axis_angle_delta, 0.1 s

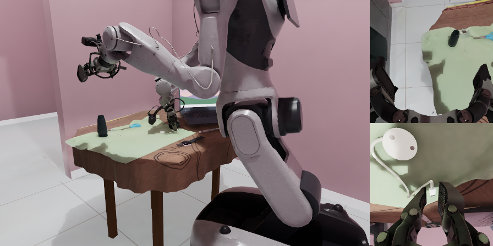R 333 -52 17, -12 -25 -96, 60 -79 13, 17. L 460 347 316, 79 -21 -57, -28 -96 -3, 121. Camera -357 1076 424, 47 -84 -27, -87 -49 1

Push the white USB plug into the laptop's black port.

right position: -0.1 -0.2 -0.3; gripper: 0.0
